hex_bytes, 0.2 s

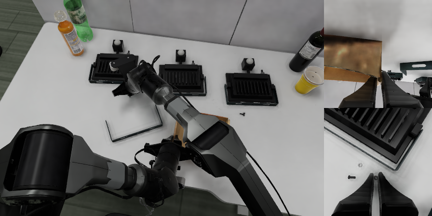R -114 683 430, -29 88 38, 87 7 49, 6. L 36 655 225, 18 68 71, -98 8 17, 6. Camera 705, 0 89 45, 100 0 0

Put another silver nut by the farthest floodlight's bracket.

800800800800800800CF9800800800800800800F78
